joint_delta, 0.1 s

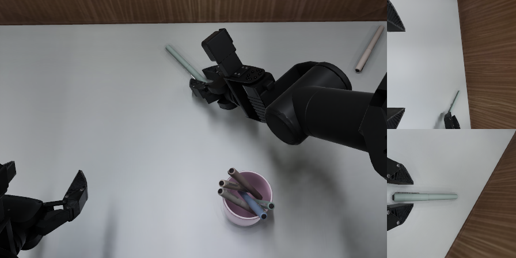R joints -84 -13 138 -60 -111 -3 0, 630 -10 29, 52 48 -71, 67 -74 0, 31. L joints 22 18 17 -160 47 80 21, 373 235 204, 80 -9 -60, -13 -99 -2, 108. Camera 167 -25 872, 37 4 -93, 1 -100 -4

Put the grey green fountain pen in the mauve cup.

R524505470532525518507501
